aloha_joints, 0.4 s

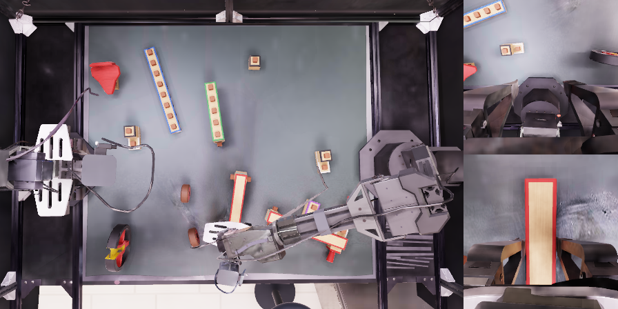R joints 19 34 -8 4 64 -64, -171 -12 22, -9 -1 -100, 15 99 -2, 31. L joints -3 -33 23 1 97 -5, -1 285 267, -1 -3 -100, -100 1 1, 54. Camera 0 -1 846, 4 -1 -100, -1 -100 1
[-0.051, -0.578, 0.404, 0.018, 1.700, -0.092, 1.00, 0.337, 0.589, -0.143, 0.076, 1.112, -1.111, 0.58]

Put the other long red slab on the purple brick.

[-0.045, -0.547, 0.401, 0.019, 1.698, -0.095, 1.00, 0.345, 0.423, -0.159, 0.079, 1.299, -1.213, 0.00]
